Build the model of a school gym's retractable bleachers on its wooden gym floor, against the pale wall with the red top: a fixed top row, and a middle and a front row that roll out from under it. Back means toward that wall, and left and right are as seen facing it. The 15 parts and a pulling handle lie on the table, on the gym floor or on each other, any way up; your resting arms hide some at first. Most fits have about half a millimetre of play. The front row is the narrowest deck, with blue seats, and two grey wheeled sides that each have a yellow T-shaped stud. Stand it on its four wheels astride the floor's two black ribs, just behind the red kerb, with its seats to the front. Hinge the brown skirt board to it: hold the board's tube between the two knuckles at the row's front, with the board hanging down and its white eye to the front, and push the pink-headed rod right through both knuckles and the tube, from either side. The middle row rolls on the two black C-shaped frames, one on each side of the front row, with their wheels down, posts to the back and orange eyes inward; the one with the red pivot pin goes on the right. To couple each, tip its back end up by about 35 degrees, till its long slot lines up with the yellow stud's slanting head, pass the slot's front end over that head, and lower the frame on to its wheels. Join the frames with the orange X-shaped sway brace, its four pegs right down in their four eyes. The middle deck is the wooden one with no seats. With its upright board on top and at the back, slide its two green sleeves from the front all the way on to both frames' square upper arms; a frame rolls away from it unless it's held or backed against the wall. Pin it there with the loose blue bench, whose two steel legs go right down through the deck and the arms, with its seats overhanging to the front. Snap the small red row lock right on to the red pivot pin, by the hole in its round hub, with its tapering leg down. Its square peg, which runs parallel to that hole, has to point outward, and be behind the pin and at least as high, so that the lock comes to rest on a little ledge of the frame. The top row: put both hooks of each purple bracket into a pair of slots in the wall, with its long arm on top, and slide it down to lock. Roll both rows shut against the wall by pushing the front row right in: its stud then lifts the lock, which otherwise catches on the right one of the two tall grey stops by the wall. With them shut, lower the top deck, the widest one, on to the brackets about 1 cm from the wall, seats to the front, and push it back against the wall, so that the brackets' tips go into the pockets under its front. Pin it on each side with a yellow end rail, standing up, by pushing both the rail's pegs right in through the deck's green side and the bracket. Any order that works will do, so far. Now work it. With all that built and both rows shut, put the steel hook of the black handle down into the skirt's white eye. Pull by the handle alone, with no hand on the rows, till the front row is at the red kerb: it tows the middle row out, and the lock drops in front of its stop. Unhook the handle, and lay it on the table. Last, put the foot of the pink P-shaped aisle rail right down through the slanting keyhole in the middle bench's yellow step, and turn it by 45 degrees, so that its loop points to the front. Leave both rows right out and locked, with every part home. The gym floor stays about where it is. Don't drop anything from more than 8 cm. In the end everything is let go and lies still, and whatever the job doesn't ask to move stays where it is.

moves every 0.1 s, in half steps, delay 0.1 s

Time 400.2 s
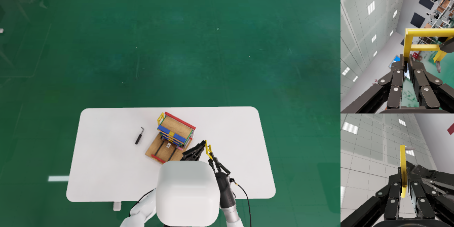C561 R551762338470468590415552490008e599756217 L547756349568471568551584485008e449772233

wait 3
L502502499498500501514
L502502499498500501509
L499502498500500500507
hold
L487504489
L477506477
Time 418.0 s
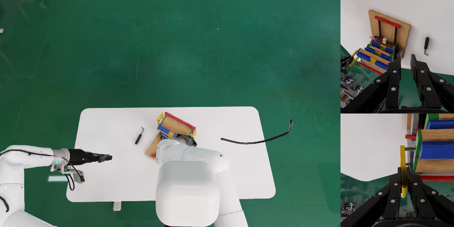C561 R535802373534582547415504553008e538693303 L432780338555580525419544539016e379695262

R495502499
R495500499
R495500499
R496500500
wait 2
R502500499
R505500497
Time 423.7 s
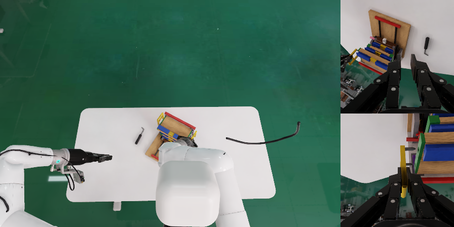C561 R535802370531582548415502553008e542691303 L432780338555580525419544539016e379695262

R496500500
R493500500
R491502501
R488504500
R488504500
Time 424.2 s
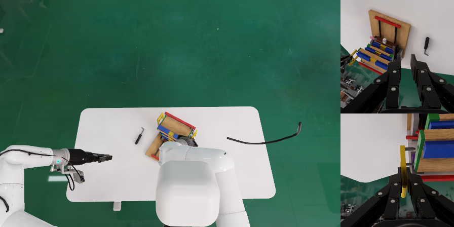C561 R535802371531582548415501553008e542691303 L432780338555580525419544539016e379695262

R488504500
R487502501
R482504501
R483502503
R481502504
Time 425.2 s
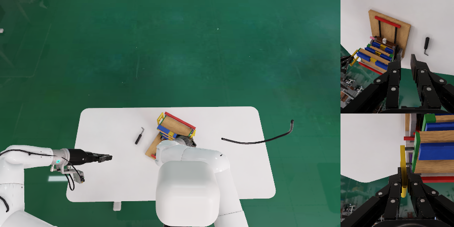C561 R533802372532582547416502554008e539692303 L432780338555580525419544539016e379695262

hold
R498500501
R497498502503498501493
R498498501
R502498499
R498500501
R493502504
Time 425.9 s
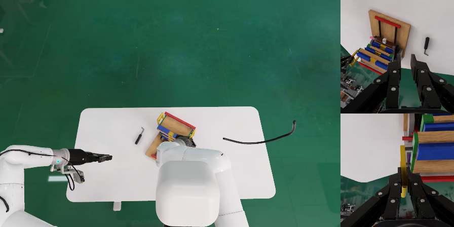C561 R533802372532581549415501553008e539692303 L432780338555580525419544539016e379695262

R489504502
R488502500
R488502503
R488502503
R485504502
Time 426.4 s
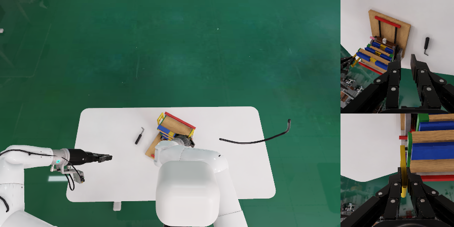C561 R530802373532581549415501553008e537693302 L432780338555580525419544539016e379695262

R487502501
R487502498
R487502498
R487502498
R488502500
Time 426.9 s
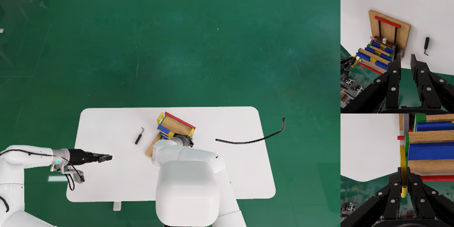C561 R530802373533581548416502554008e535694302 L432780338555580525419544539016e379695262

R488502500
R490502499
R490502499
R490502499
R490502499
R495500496501498502523
R501498495501498502523
R505498497500500500517
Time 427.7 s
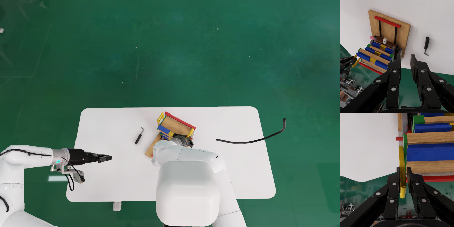C561 R528802372531582549415501552025e535693302 L432780338555580525419544539016e379695262

R511496503
R501484490
R492470479
R484452473
R482440469
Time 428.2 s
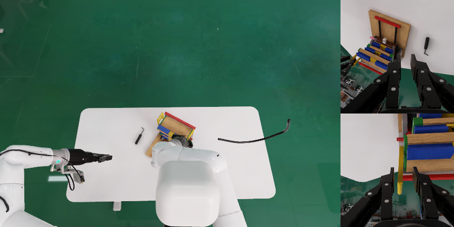C561 R527797369531582549416501554029e536690302 L432780338555580525419544539016e379695262

R490458483
R501482497
R506496499
R506500499
R506498499
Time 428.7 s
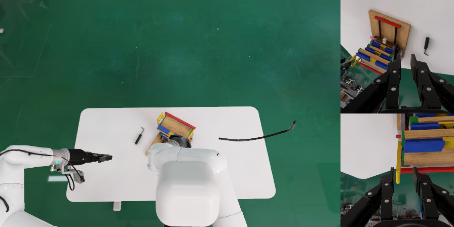C561 R525792367531581549415501553029e535685301 L432780338555580525419544539016e379695262

R506498499
R504500500
hold
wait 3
R502486496 L505508509504494495500
R503470493499502503500 L508518516509490492500
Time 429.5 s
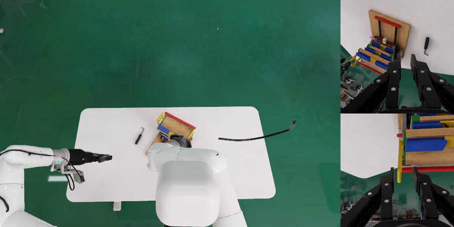C561 R526792366532581549415501553029e536684301 L433780340556579527419544539016e378696261

R504456491497512511500 L507536524510488494500
R513450490497520518500 L510546532510488494500
R519460493495526524500e542446496 L514548536509488492500
R523476496494528525500e546454496 L513552534508488493500
R519482505497530525494 L516554535508490493500
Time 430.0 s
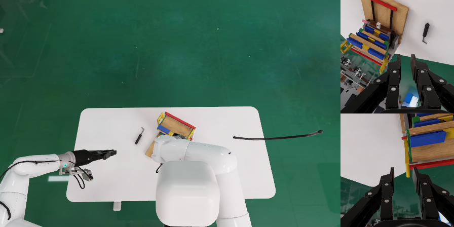C561 R528784362526588539426492567029e543676301 L436789350557571541418545536016e377701256

R520490502495530526494 L519552535508490493500
R518498499493530527492 L519554535508488493500
R521502499493530527495 L519554535508490493500
R519506500493530527493 L519556533508490493500
R519508500493530527495e557498498 L521556534508488493500
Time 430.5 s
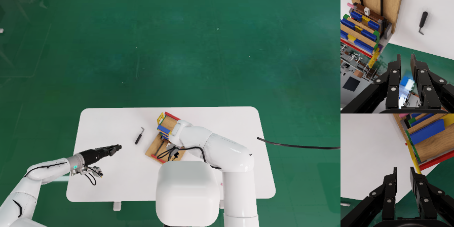C561 R532784361512595527450482585017e556674301 L440801363556562555417546532016e378710258

R518510503495530526492e556500497 L521558532507488491500
R520506507495530526494 L521558532507488491500
R520510507495530526494 L520550521507488491500
R519512505495532526500 L521542511507490491500
R519514505493532527500 L511530498501494495500
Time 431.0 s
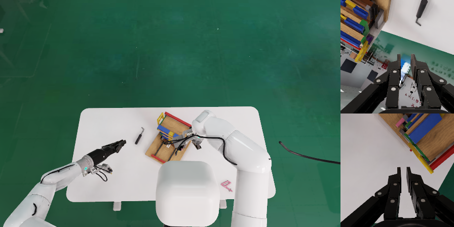C561 R535786361498598522475478595007e568677300 L443809371554553565417548529016e381720259

R520516509493530527500 L507520491
R521518511495532526494 L503504498
R520518509494532525494
R520520509494530525500
R519520512495530526500
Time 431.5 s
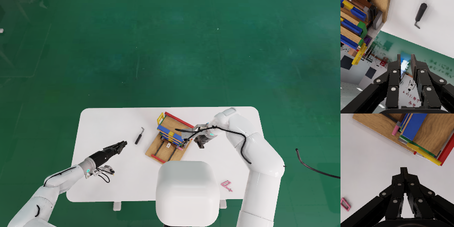C561 R538790363481596519505482598000e580683299 L443811370554554565417549528016e382723258

R520522514495532526500
R524524516494532525500
R521528515494532525500 Le501510495
R519528517497532525500 Le503510493
R520530518497532525500 L503506493
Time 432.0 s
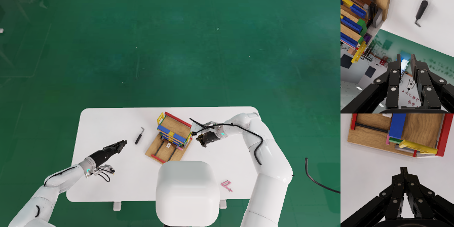C561 R541796367465591522534490593000e589693296 L443811370554553565417549528016e382724257

R521532520495532524500
R519538524494532522500 L499496503
R514540524497532523500
R508542525498528520500e519546484
R508542521498524515500
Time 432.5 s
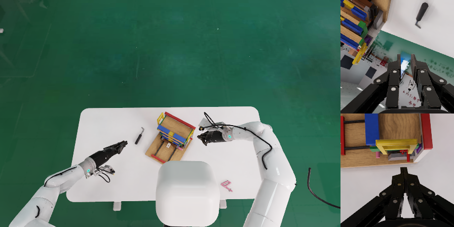C561 R543804374454584531558502581000e594703292 L444811370554554565417549528016e382724257

R504526514498514508500
R493520509500508504500
R488518514503508505500
R488520512500506504500
R496516509499506503500
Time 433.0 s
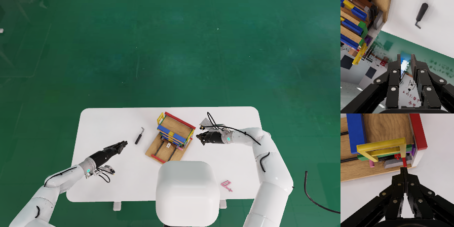C561 R543810377453581535566505575000e594709291 L444811370554554565417549528016e382724257

R490508506
R490508506
R491508508502502503500
R488510507
R492510507
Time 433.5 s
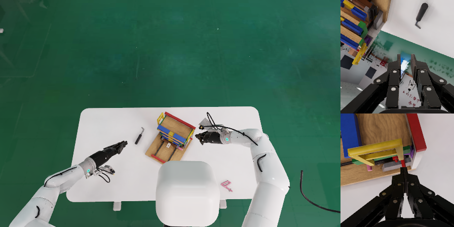C561 R540812379452580536567506574000e593711292 L444811370554554565417549528016e382724257

R494506506
R492500502
R497498502
hold
hold
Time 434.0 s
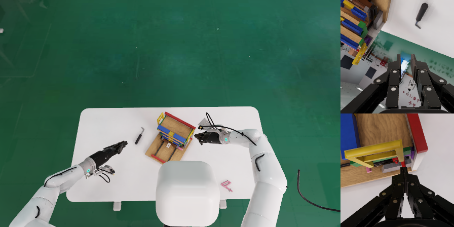C561 R540813379452580536567506574000e591712292 L444811370554554565417549528016e382724257

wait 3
R495500503500502500500
R491500505
R494500506
R497500507
R497500507e502500499
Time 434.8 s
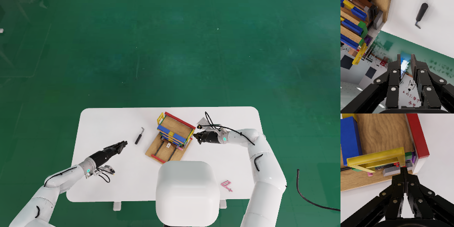C561 R538813381452580537568506573000e591712293 L444811370554554565417549528016e382724257

R496500505e503500498
R492500502e505500497
R494502501e507500496
R497500502e507498496
Re509498495
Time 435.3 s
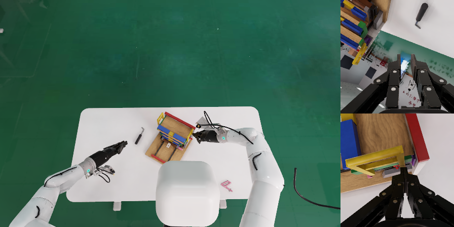C561 R537813381453580537568506573000e590712293 L444811370554554565417549528016e382724257

Re510498494
Re510498494
Re510498494
Re510498494
R514486492e532492483
R529472483e552482474
R533480489e542486477
R528496497e524494486
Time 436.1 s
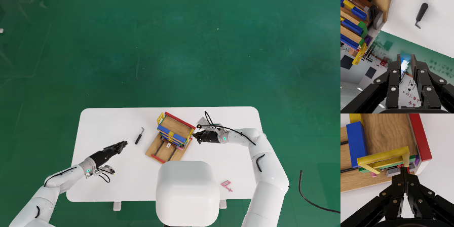C561 R539809379452580537567506574000e593711292 L444811370554554565417549528016e382724257

R512504497e514498492
R508502498e512498493
R508504498e512498493
R508504498e512500493
R506502499e512500493
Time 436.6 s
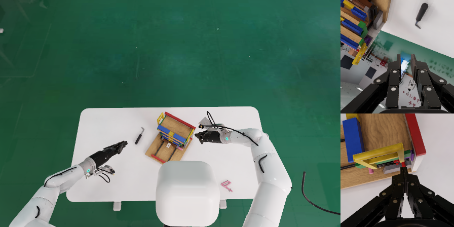C561 R540809379452580537567506574000e594710291 L444811370554554565417549528016e382724257

R503502498e510500494
R503502498e510500494
Re510498494
Re509498495
Re509498495
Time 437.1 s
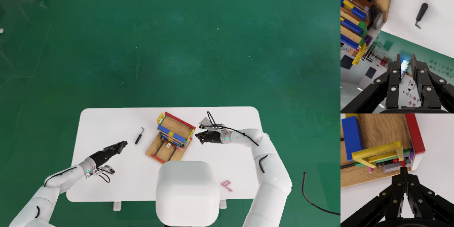C561 R541810379453580537567506574000e595710291 L444811370554554565417549528016e382724257

Re509498495
Re509498495
R503498501500506504500e514502489 L500508504500504507500
R503496498500510507500e520504486 L502516511502508515500
R522494487496514512500 L513526525504512523500
R536488483493518516500 L523540531502512527500
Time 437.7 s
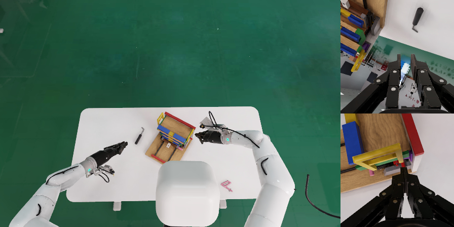C561 R541808379451578539571510570000e599710287 L444817371551559562414541532016e384723261

R551482476490524518500 L530542535504512526509
R554480470491524520500 L532536539505510525509
R561476470492524519500 L530542535505506525509
R566478470491524520500 L534540538507506524505
R565476473492524519500 L536540537508506525500
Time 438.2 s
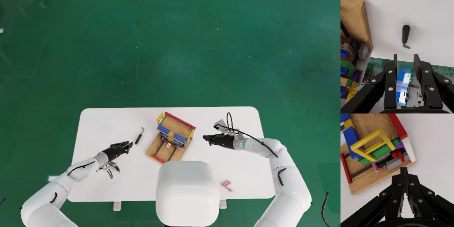C561 R553801373446572544580528553000e610711277 L449831377540569560409520537027e391722275

R561478470492524519500 L538542536508504525500
R561478470492522519500 L535522535512504521500
R563478469490522518500 L530506531512504516500
R560480471490522518500 L518502515505500509500e533486536
R551480476493520516500 L515494510e516490519
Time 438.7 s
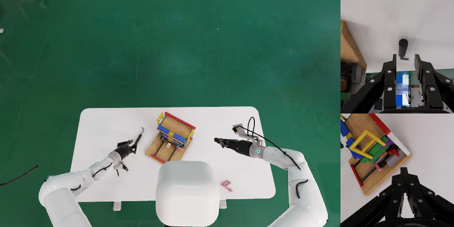C561 R567794367443566550582545534000e618710266 L453840382528572564408502539028e402720288

R542488480494516513500 L507492508
R531490482494514510500 L499496503
R526490485494512510500
R522490487496510509500
R519494489497510507500
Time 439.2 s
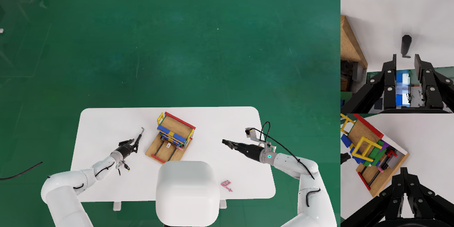C561 R575791364443562554581554522000e622710259 L454838383529571564408502539028e404719290

R514496489497508507500
R514494492497506507500
R512496493497508507500
R510494494496510509500
R512496493496510509500
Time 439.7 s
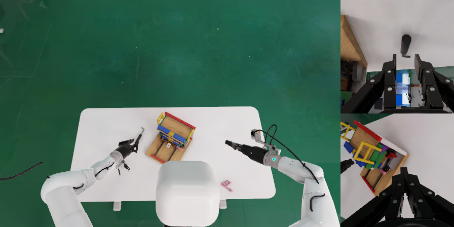C561 R577789362444560557579560515000e624709256 L454838383528571564408502539028e403719290

R509500495498506504500
R502502496
hold
hold
hold
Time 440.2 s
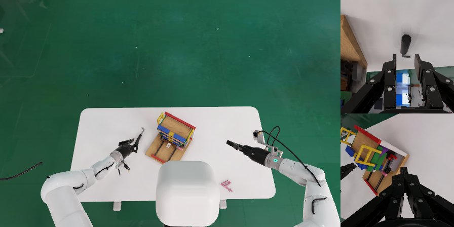C561 R578789362444559558578561512000e624709254 L454838383528571564408502539028e404721289

L508520516
L514538531500502500500
L519544524
L519546508
L515532505
L514524503
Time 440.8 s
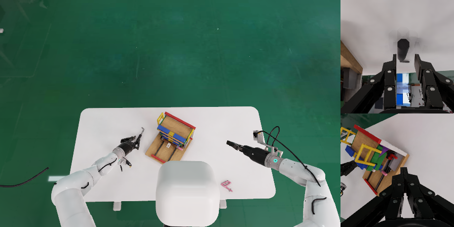C561 R578789361444560558578561512000e624709254 L456845390529571564408501540028e409730288

L511518503
L510516501
L509512499
L506508499
L503506498500500500472
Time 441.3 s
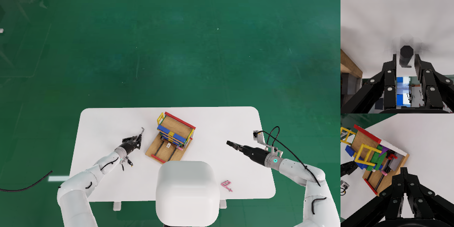C561 R578789361444560558578561512000e624709254 L457848391529571564408502540028e411734287

L503504498500500500472
L503502498500502500483
L503502498500502500486
L499504498500500500486
L499502498500500500486
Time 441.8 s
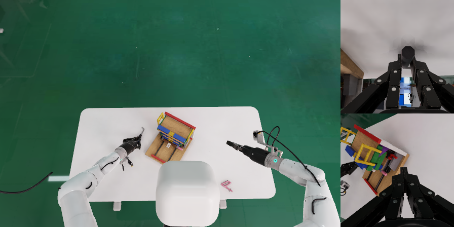C561 R578789361444560558578561512000e624709254 L458848391529571564408502540014e411733288

L498490501
L498476501
L498456504
L496440512
L494452517
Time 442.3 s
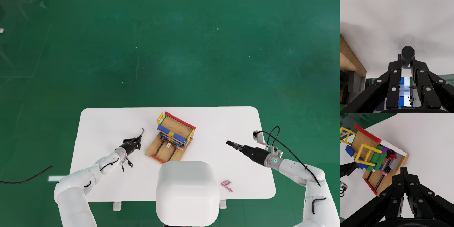C561 R578789361444560558578561512000e624709254 L458842389529572563409502540014e410727290

L497472518
L500492507
L501496502
L501496502
L500496504
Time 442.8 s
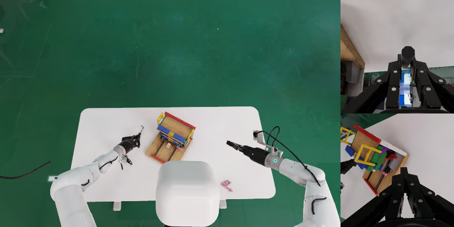C561 R578789361444560558578561512000e624709254 L457840391529571564408501540015e409723292

L500496504
hold
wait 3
L500484496500498496490
L499468494498498492490
L496448489495494484490
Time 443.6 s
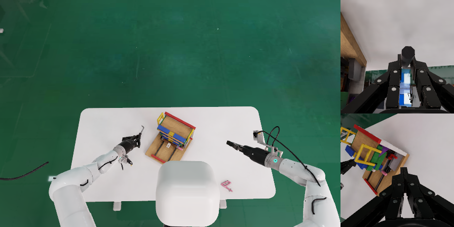C561 R578789361444560558578561512000e624709254 L458838389531571563409504540015e406722290

L498436480493492476490
L506446466487488470490
L507458461483486468490
L519462458482486466490
L519466458482486466490
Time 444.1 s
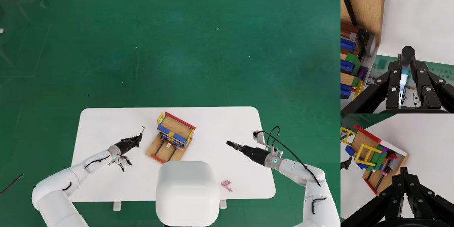C561 R578789361444560558578561512000e624709254 L463824382544568559410533529014e396718283

L524472455482488466490
L524476455482488466490
L529480455481488467490
L532482455481488467490
L537480461479490466490
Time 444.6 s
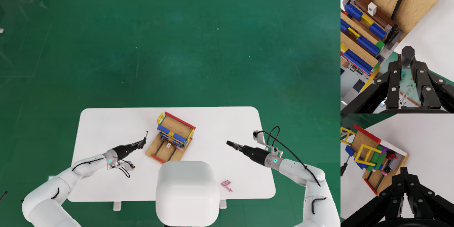C561 R578789361444560558578561512000e624709254 L471816372558561554422562513014e390721275

L536484460479490466490
L540484465479490466490e498534473
L544488464479490466490
L546494463481490467490
L551494465479490466490
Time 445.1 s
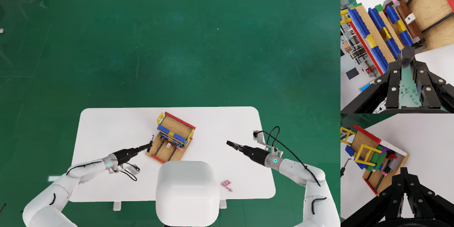C561 R578789361444560558578561512000e624709254 L482810364570550551445583495014e390728269

L549494473479490466490
L548498476479490466490
L550500479479488466490
L551504481478488467490
L551512484479486468490
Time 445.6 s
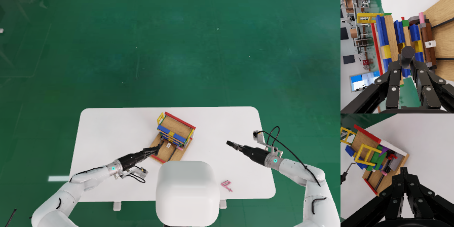C561 R578789361444560558578561512000e624709254 L494809359578535552476593473014e395739265

L547516488480486470490
L538528489483490480490
L527530495489494490490
L519524500493494492490
L514518501494496494490
